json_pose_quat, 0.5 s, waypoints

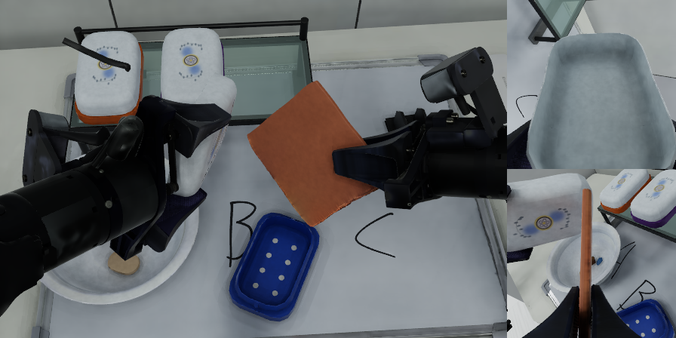R 284 -88 279, 37 80 -47, 68 -58 -46, 6. L 281 46 298, 62 -63 -47, 36 -30 88, 77. Camera 2 7 729, 52 -2 -85, -5 -100 -1
{"right": {"position": [0.284, -0.088, 0.279], "rotation": [0.385, -0.818, -0.253, -0.344], "gripper": 0.006}, "left": {"position": [0.281, 0.046, 0.298], "rotation": [0.480, 0.785, 0.345, 0.186], "gripper": 0.077}}

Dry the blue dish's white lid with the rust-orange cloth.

{"right": {"position": [0.290, -0.084, 0.290], "rotation": [0.385, -0.814, -0.249, -0.357], "gripper": 0.000}, "left": {"position": [0.280, 0.047, 0.296], "rotation": [0.472, 0.791, 0.343, 0.182], "gripper": 0.066}}
